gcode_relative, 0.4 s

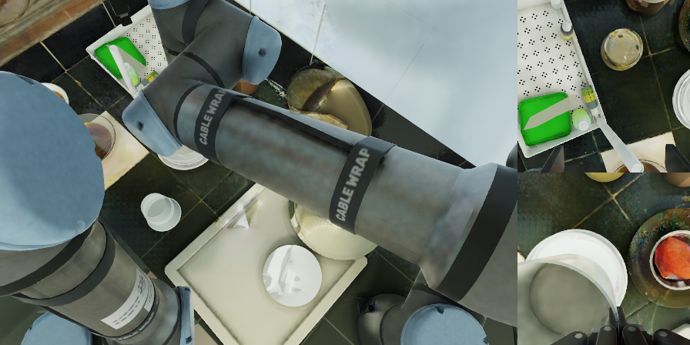R 447 114 180, -1 4 -100, 20 -98 -4, 3. L 634 282 287, 0 0 -100, -87 -50 0, 87. Camera 74 -5 759, 38 -1 -93, 0 -100 1

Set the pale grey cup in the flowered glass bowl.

T1 G91 G1 X2.2 Y0.8 Z-8.1 A0.0 B0.0 C0.0 S0.0
T2 G91 G1 X0.1 Y0.0 Z0.3
